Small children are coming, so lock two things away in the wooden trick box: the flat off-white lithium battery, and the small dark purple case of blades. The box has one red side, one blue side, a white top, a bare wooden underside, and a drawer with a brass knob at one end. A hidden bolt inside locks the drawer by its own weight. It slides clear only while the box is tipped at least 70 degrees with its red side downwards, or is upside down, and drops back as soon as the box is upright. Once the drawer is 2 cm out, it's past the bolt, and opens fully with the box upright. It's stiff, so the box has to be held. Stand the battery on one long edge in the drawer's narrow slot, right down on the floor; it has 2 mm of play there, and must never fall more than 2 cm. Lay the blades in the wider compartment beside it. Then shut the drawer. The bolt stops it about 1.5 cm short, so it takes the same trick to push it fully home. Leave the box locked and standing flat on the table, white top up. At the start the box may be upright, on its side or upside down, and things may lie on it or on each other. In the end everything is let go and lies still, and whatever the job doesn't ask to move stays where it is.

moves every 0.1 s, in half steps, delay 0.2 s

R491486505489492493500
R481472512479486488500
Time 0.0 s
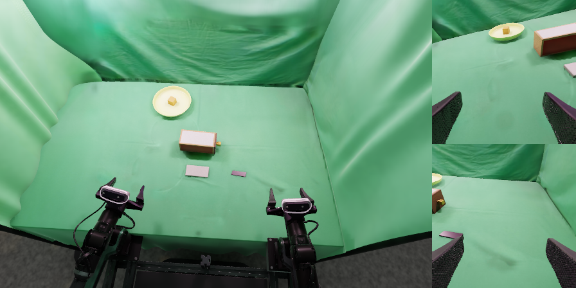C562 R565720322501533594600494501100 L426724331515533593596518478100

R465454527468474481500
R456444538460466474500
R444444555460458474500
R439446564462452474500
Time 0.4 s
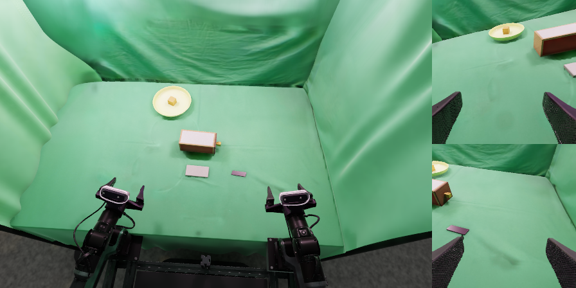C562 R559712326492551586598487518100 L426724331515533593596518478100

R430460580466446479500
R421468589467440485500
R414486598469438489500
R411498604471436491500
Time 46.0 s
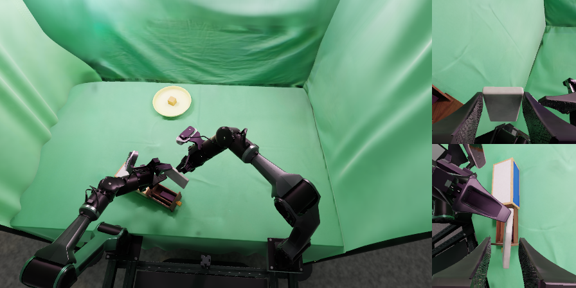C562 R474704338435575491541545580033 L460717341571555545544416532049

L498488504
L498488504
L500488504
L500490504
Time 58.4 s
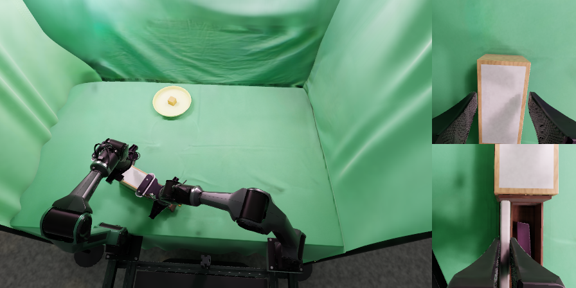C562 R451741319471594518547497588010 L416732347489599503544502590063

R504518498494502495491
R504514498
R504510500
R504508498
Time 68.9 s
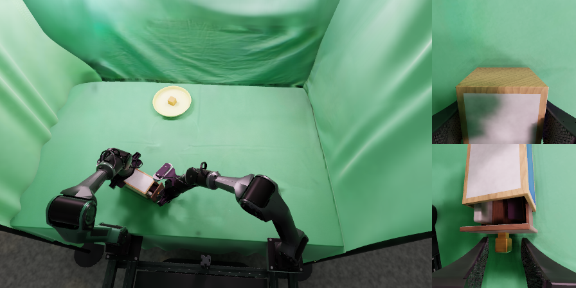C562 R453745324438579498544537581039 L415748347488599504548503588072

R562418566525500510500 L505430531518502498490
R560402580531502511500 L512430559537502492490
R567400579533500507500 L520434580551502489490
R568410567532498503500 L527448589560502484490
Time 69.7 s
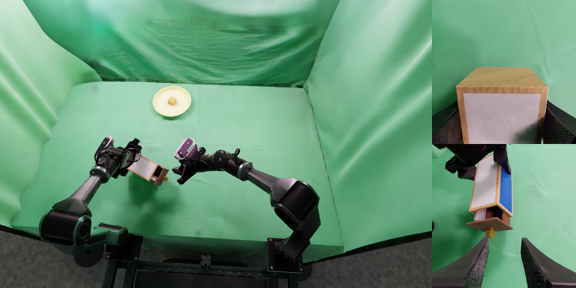C562 R471714345429566524545516588039 L420734362500592540546464581072

R526492505507496495500 L538448562570500467490
R518504500502496496500 L539434552570502467490
R513510495498496496500 L538424544570502463490
R511514493498496496500 L533414529570500461490
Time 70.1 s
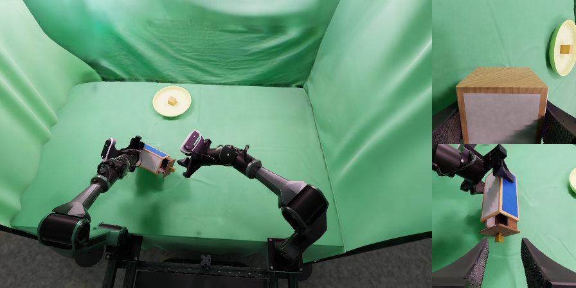C562 R474709348429564528544510589039 L427731370515571569537431562072

R509514493496496496500 L532406519570502459490
R509514491496496496500 L527404507566504462490
R509514491496496496500 L522402500562504462490
R509514493496496496500 L517412496551504467490
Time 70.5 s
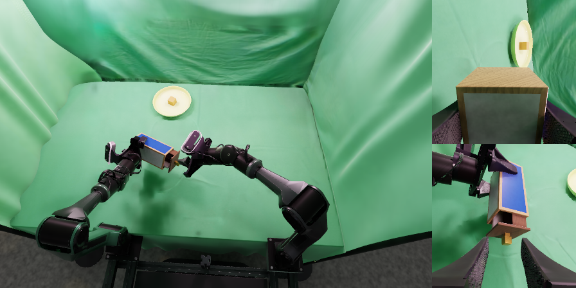C562 R474709348429564528544510589039 L431724371525546585524412541072

R507512495 L513420493545504472490
R504510496 L511434495534504479490
R502506498 L508446497528504485490
R502504500 L506454499521502490490
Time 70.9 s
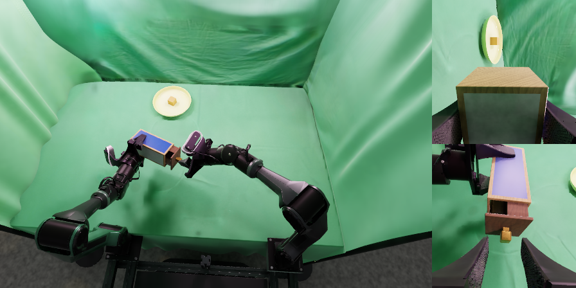C562 R475710347429566526543510590039 L433717370531525592511403523072

L504462500517502492490
L504464502515502493490
L502466502513502493490
L504466502513502493490
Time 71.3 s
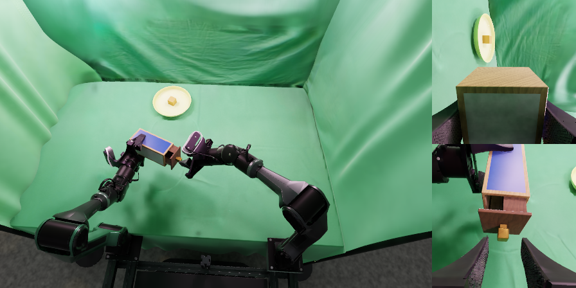C562 R475711347429566526542510590039 L433716370531522592510403520072

L504470502513502495490
L504478502508502497490
L502486502
L502494502
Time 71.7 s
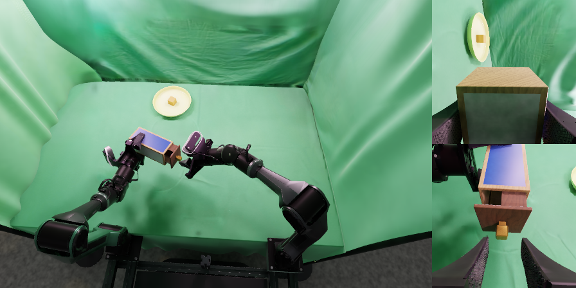C562 R475711347429566526542510590039 L434712370532517593507402516072

L500496502
hold
hold
hold
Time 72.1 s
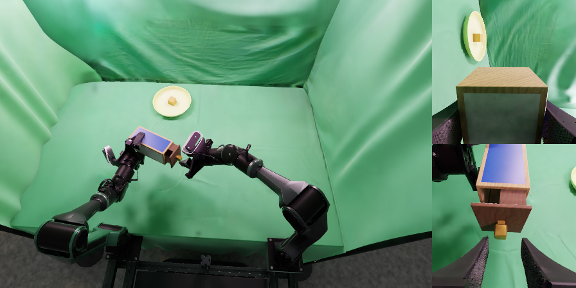C562 R475711347429566526542510590039 L434712370533516593507401515072

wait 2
R486506501498504500500
R474512503498506500500
R461510512498508500500
R452500517502506502500
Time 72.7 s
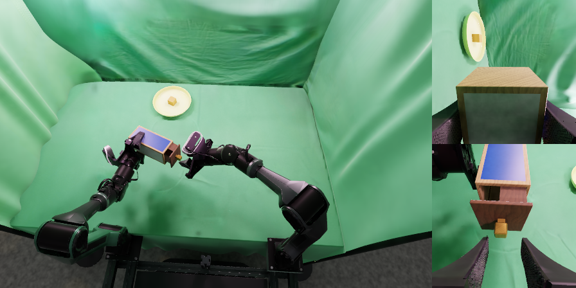C562 R475712347430567525543511589039 L434711370533516593507401515072

R462494518502504502500
R466490519
R468490517
R468490515
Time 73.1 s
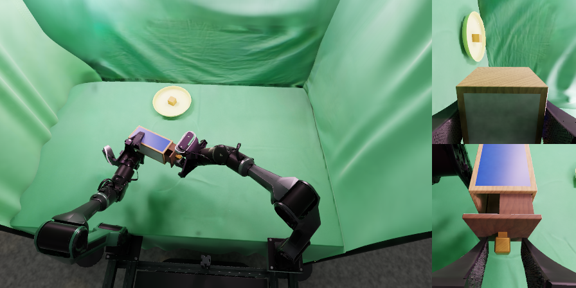C562 R469714350431568526545512588039 L433711370533516593507401515072

R471488513 L506500499
R477488510 L506500499
R477488510 L506500499
R477488510504502504500 L504500500
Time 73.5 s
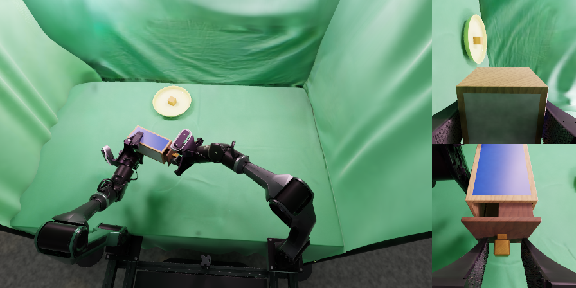C562 R466714351432568526545512589039 L433712370532517593507401515072

R475488512504502504500
R475488512504502504500
R479488510504502504500
R485488507504502504500
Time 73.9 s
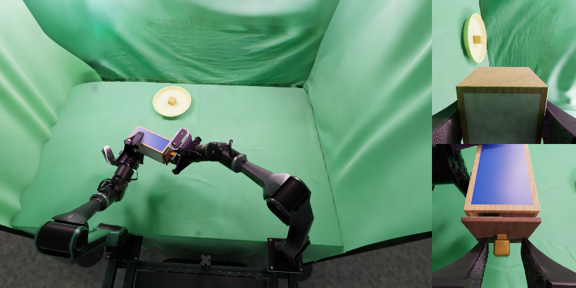C562 R464714352432568526545512588039 L433712370532517593507401515072

R487488505
R487488505
R487488505
R487488505
R489488505
R490490503
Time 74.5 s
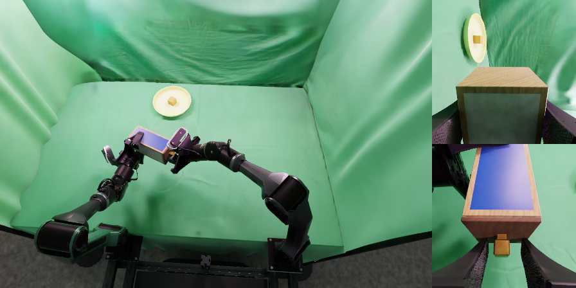C562 R464714353432568526545512589039 L433712370532517593507401515072

R492490503
R492490501
R505490494 L504500498
R517492488
R538492478 L499518506489500511490
R553494471 L492534515476496518490
R557496469 L480560522457492530490
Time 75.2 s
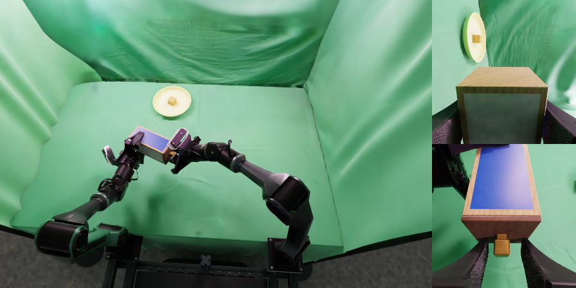C562 R465714351431567527546511588039 L434711370533516593507401515072

R555496475 L472582521444492539490
R537496488 L461590510436490542490
R523496494 L456588498432492542490
R514498499 L452578479430492541490
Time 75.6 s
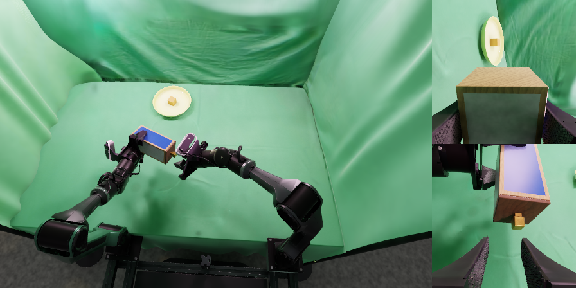C562 R472713347430567527545512589039 L432721374525547585526412541072

R512498499 L449570467430494539490
R512498499 L447560451428496539490
R512498499 L446552438426498539490
R510498499 L445544422424496533490
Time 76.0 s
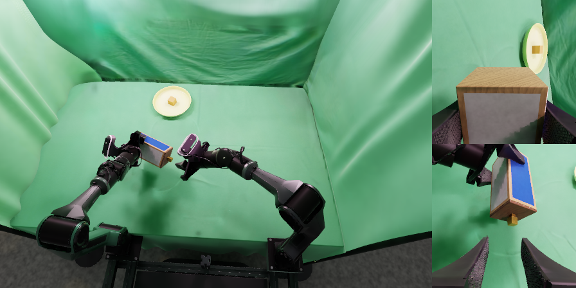C562 R473713346430566527545511588039 L425729371510576564542439567072

R506500499 L446538410423496531490
L450546395421496528490
L451556383419496526490
L459566389430498521490
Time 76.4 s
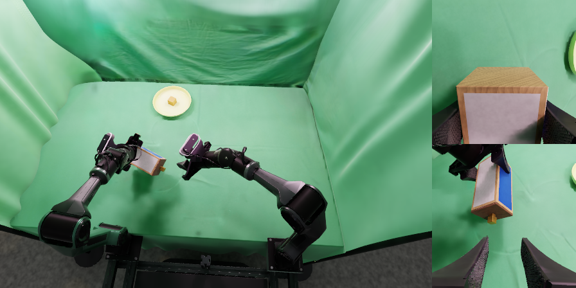C562 R474713347430566527546511588039 L420732363498593537547468582072

L465570402440500516490
L475566431459500510490
L481566448471500507490
L482554458479498506490
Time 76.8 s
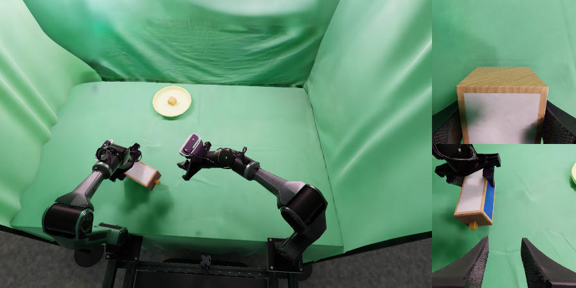C562 R474713347430566527546511588039 L417741352491599512548494587072

L483542466485498507490
L485526470485498505490
L485518468485498505490
L485514468485498505490
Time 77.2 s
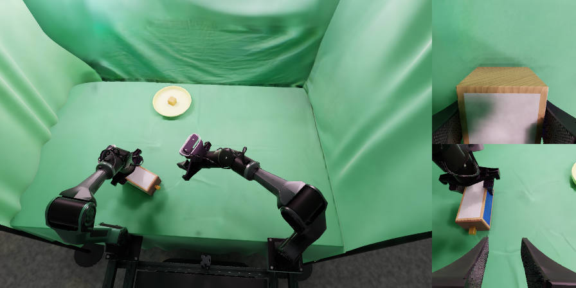C562 R474713347430566527546511588039 L416746351490599510549496587072

L485514466483498504490
L485514466483498504490
L483514466483498504490
L485512468485498505490
L490508475490498503490
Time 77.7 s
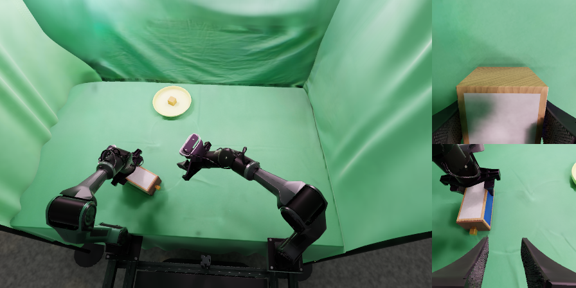C562 R474713347430566527546511588039 L416747350490599508549498587072

L494506483492500503490
L495504491
L496502496
hold
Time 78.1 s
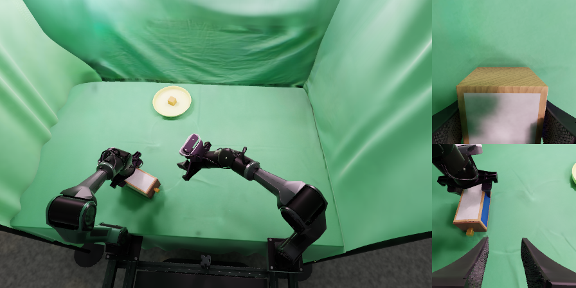C562 R474713346430566527545511588039 L415748348488599505548502587072

hold
hold
L500500500500500500528
L500500500500500500528
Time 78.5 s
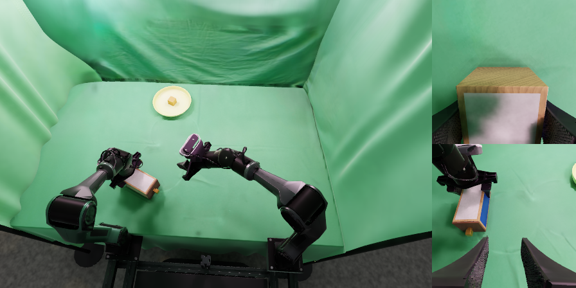C562 R474713346430566527545511588039 L415748347488599504549502587072

L500500500500500500523
hold
hold
hold
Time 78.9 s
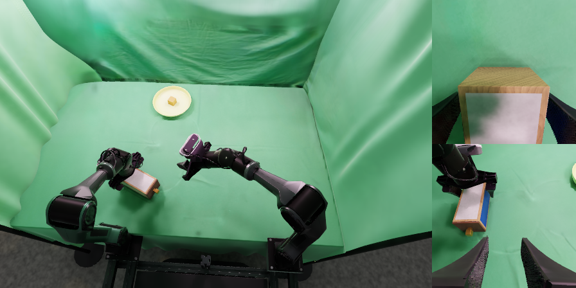C562 R474713346430566527545511588039 L415748347488599504548503587099

hold
L502478500
L504456498
L508424497
L512402497
L515404493
